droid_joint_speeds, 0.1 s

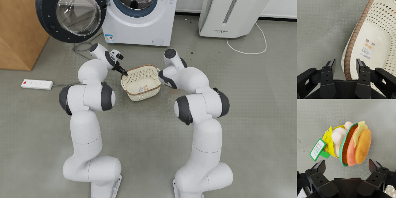R joints 13 34 -3 -96 -25 146 104, 742 -148 147, 34 -20 -92, -80 44 -39, 85. L joints 3 32 3 -97 -38 130 20, 700 229 147, 15 -44 -89, -60 -76 27, 40. Camera -100 1 1175, 50 2 -87, 7 -100 1

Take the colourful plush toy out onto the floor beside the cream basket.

[0.01, -0.33, 0.02, -0.17, 0.04, -0.16, -0.05, 0.00, 0.04, -0.30, 0.07, -0.19, 0.04, -0.14, 0.01, 0.53]
